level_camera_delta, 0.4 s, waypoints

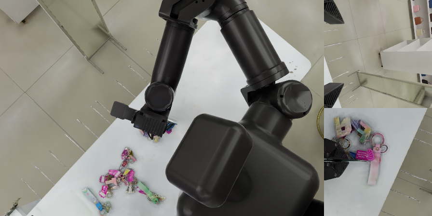R -21 938 122, 7 98 20, 33 -21 92, 3. L -413 754 -206, -42 58 69, 86 1 51, 103. Camera 1007, 0 99 16, 100 0 0

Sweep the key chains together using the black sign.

R480500440500499500497
